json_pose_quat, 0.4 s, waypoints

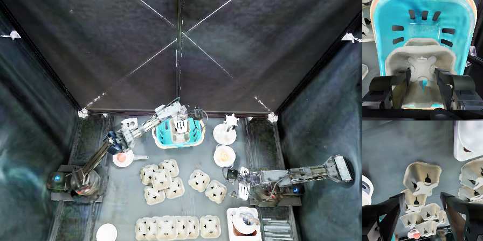R -22 -268 108, -5 48 -88, -96 22 17, 60. L 277 -9 166, 3 -5 -100, 99 17 2, 39. Camera -223 -3 1254, 44 -1 -90, 2 -100 2
{"right": {"position": [-0.022, -0.268, 0.108], "rotation": [0.132, -0.589, 0.769, 0.211], "gripper": 0.060}, "left": {"position": [0.277, -0.009, 0.166], "rotation": [0.027, 0.645, 0.764, -0.013], "gripper": 0.039}}

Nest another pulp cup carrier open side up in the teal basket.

{"right": {"position": [-0.022, -0.266, 0.107], "rotation": [0.123, -0.587, 0.774, 0.203], "gripper": 0.061}, "left": {"position": [0.277, -0.009, 0.159], "rotation": [0.020, 0.645, 0.764, -0.009], "gripper": 0.060}}
